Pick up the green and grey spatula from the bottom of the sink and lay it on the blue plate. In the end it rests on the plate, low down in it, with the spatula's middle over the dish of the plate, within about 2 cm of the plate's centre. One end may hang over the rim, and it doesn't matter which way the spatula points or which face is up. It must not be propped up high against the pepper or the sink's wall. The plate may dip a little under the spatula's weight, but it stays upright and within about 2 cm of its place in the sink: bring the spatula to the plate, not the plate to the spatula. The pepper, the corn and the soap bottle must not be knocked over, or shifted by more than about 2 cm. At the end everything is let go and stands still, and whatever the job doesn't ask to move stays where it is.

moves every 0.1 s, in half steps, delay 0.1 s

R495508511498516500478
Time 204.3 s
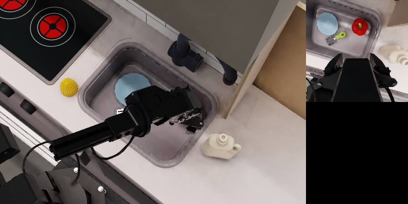C570 R502688309499599513407495535056

R494522517496532500478
R487532526496536500487
R480540533494534503500
R480548533492532503500
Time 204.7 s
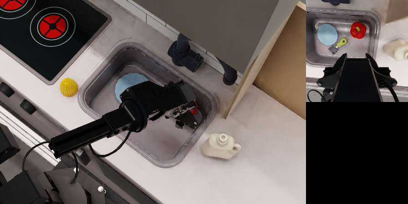C570 R500692315501599513421493561035

R482550532492530503500
R481552528492532503500
R481552527492532503500
R488534514494516503500
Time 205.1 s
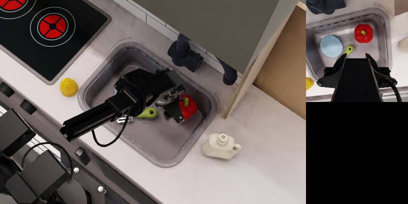C570 R497699322502599511438493578035

R491532509494514503500
R495534511494524501500
R493532509494518501500
R493528507494516501500
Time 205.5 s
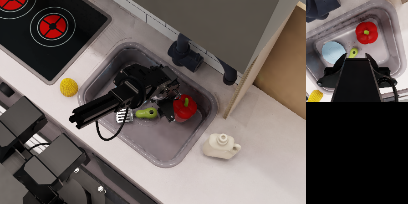C570 R496705325501600508454493588035

R497526504494520501500
R496526502494516501500
R500520502496510500500
R500518502496516500500
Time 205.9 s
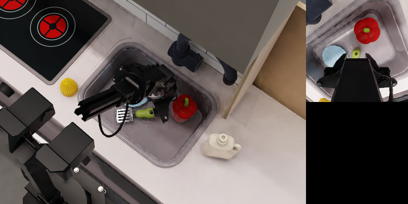C570 R495709326500600506466495594035

R500518502496524499500
R500520500496520499500
R500516500496524500500
R502512500494530501500
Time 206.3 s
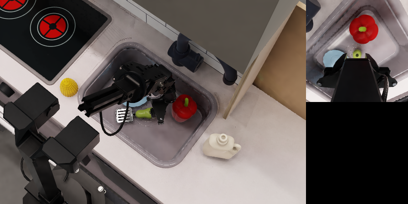C570 R495711327500600504486496599035

R502510500496516500500
R502506502
R504504501
R502504500
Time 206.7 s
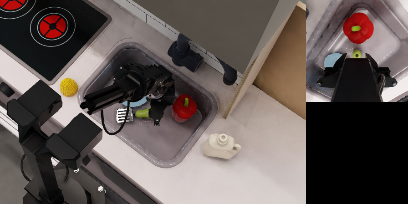C570 R495712327500600503495497600035

R502504500
R502504500
R502504500
hold
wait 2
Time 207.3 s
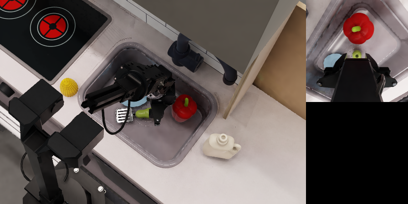C570 R495712327500600502494498600035

hold
R498518498
R496530499
R494532499
R494526499
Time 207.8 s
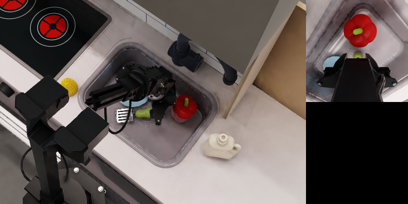C570 R496715328501600503494497600035

R494522497
R494518497
R495518495
R495518495
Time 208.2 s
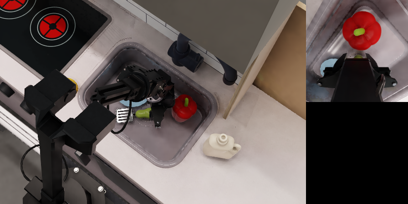C570 R496719328501600503493497600035

R495518495
R495516495
R496510497498502500465
R496504497498500500465
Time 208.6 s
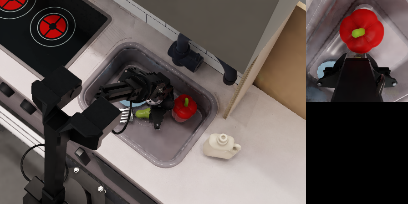C570 R495722327501600503494498600024

R498502498500500500476
R498502496500500502477
R496502499500500502477
R498502498
R498502496
R498502496
hold
R500482500
R500462504
R500448516
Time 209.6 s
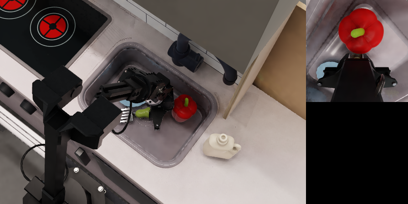C570 R495721327500600501494499600024

R502434530
R503456528
R504478518
R503492506
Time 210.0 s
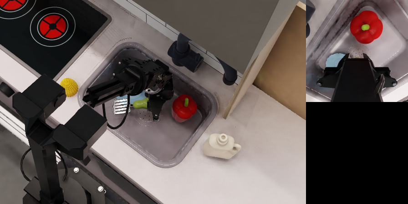C570 R494714330500600502492498600024

R502494504
R503492506
R503492506
R503494506
R502496504
hold
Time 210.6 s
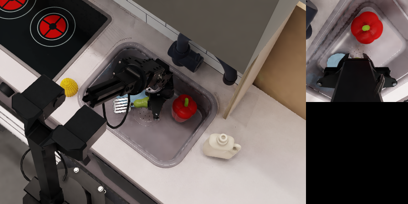C570 R495713330501600502493498600024

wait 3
R499500504500514498490
R497500510500528496490
R496500513498530496490
R495502511498528496490
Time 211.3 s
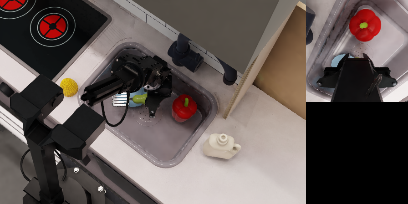C570 R495712332502600502511497599024

R495506511498528496490
R495508511498528496490
R495510511498528496490
R495512507498530496490
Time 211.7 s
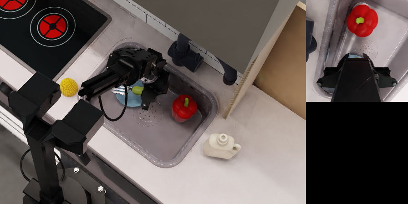C570 R495712335505600502533497594024

R497514506498530496490
R497516504498528496490
R498518502498516498490
R496520502
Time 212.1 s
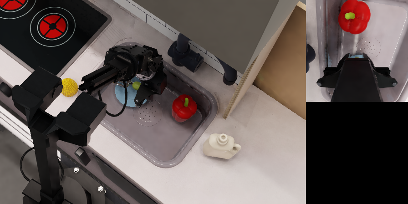C570 R494715336507600499551497586024

R498520502
R498520500
R500518502
R500514502
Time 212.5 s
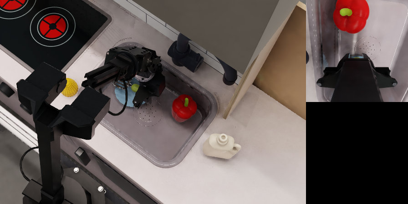C570 R494718336506600497551499586024

R500508500
R502504500
R502504500
R500504500
R502504500
